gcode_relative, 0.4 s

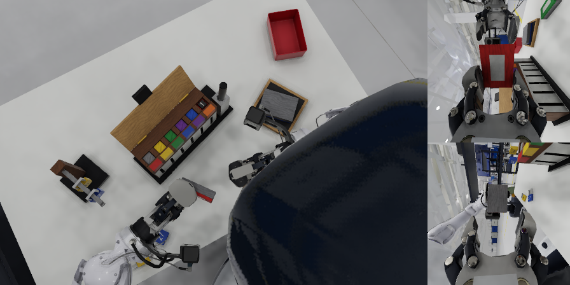R 314 -10 186, 21 98 -3, 5 -4 -100, 79. L 340 80 184, 19 -98 -1, -1 0 -100, 57. Camera 260 71 1023, 16 -10 -98, -54 -84 0

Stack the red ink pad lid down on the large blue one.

T1 G91 G1 X1.5 Y10.7 Z0.5 A1.7 B2.6 C-0.1 S78.3
T2 G91 G1 X-0.1 Y0.2 Z0.7 A0.0 B0.0 C0.0 S15.5
